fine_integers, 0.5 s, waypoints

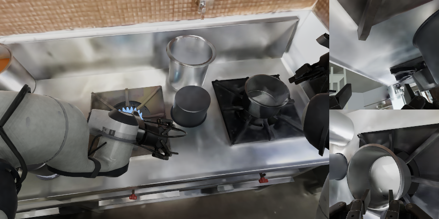R 627 -555 210, 12 45 -88, 13 -89 -44, 35. L 426 -62 112, 1 -82 -58, 95 -18 27, 88. Camera 124 10 855, 52 -3 -85, -6 -100 0
62686,-55480,20972,-26671,-1346,-2057,3497,42552,-6171,11230,18448,13296,-6766,8780

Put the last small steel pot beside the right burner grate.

62457,-59577,19727,-27773,1846,-207,3536,41177,-4851,11273,16082,17141,-8007,8780
